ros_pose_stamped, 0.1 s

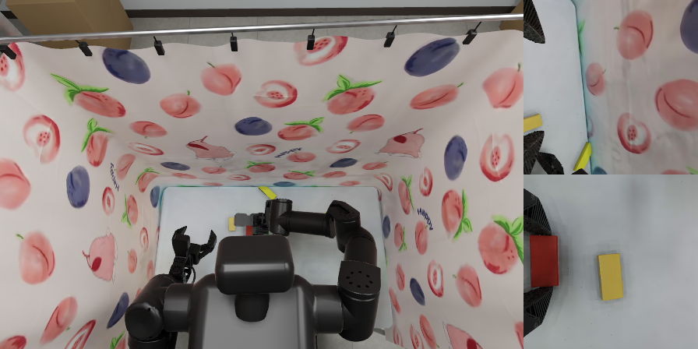R 291 48 9, 1 37 -93, 100 -3 0, 60. L 269 225 222, 80 -12 -59, -15 -99 1, 95. Camera 37 -31 1448, 34 2 -94, 0 -100 -2
right_pose: {position: {x: 0.2909, y: 0.0478, z: 0.0089}, orientation: {x: -0.705, y: -0.683, z: -0.136, w: 0.134}}
right_gripper: {position: 0.0601}
left_pose: {position: {x: 0.2695, y: 0.2254, z: 0.2218}, orientation: {x: 0.888, y: -0.063, z: 0.453, w: 0.038}}
left_gripper: {position: 0.0946}

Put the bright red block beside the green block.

right_pose: {position: {x: 0.2904, y: 0.0431, z: 0.0121}, orientation: {x: -0.706, y: -0.683, z: -0.133, w: 0.133}}
right_gripper: {position: 0.0486}
